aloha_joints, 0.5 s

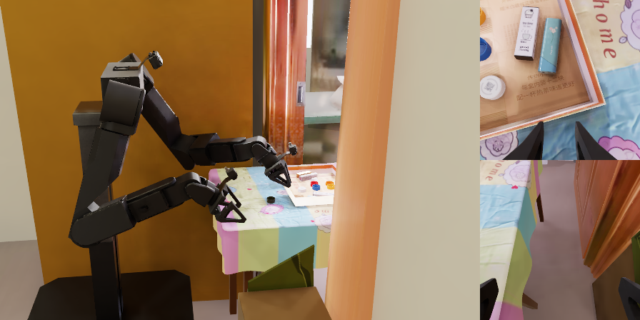R joints 18 11 -8 -128 -14 0 55, 332 -265 102, 83 1 -56, 1 -100 0, 99. L joints 33 -4 -43 82 18 27 -66, 540 13 69, 61 -17 -78, -25 -97 1, 26. Camera 150 -1693 791, 12 93 -34, 99 -13 0
[0.582, -0.065, -0.752, 1.430, 0.321, 0.479, -1.158, 0.26, 0.308, 0.195, -0.146, -2.229, -0.240, -0.005, 0.962, 0.99]

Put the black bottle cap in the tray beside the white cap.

[0.486, -0.090, -0.798, 1.573, 0.252, 0.548, -1.242, 0.26, 0.308, 0.195, -0.146, -2.229, -0.240, -0.005, 0.962, 0.99]
